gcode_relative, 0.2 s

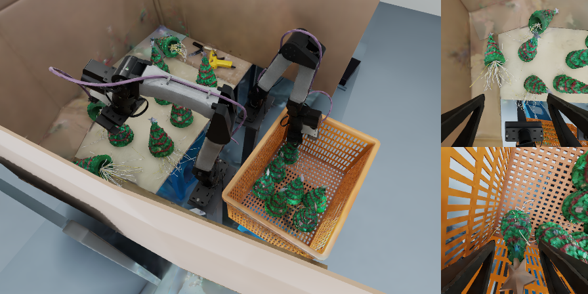R -227 -204 -89, -23 -4 -97, -17 99 0, 62. L 278 259 301, 44 -1 -90, 1 -100 1, 90. Camera -235 586 968, 24 -48 -85, -89 -45 0

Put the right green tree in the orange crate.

T1 G91 G1 X5.5 Y0.0 Z5.9 A0.0 B-1.4 C0.1 S62.5
